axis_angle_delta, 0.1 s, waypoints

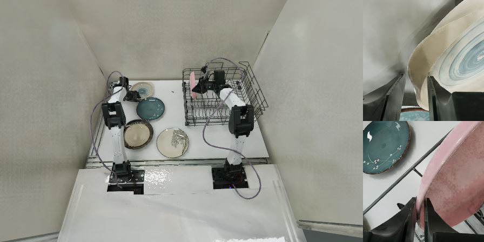R 516 -116 195, 48 81 -34, 73 -58 -36, 7. L 578 305 18, 39 -7 -92, 91 -13 40, 25. Camera -182 2 952, 51 -3 -86, -3 -100 2

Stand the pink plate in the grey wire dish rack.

right position: 0.7 0.1 -1.2; rotation: -0.96 0.15 -0.23 1.3; gripper: 0.0
left position: 0.3 -0.3 0.1; rotation: 0.08 -0.72 -0.69 1.7
